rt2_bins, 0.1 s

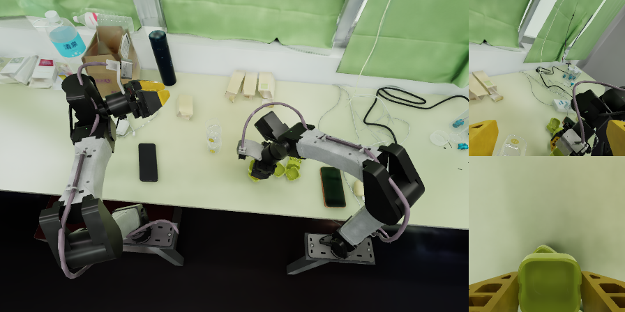R 230 -36 71, 6 38 -92, 99 -16 0, 41. L 297 233 334, 49 -87 0, -74 -42 52, 79. Camera -161 25 852, 48 1 -88, 7 -100 2

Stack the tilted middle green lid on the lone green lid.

0 128 128 126 129 127 128 172 128 128 128 128 128 128 42
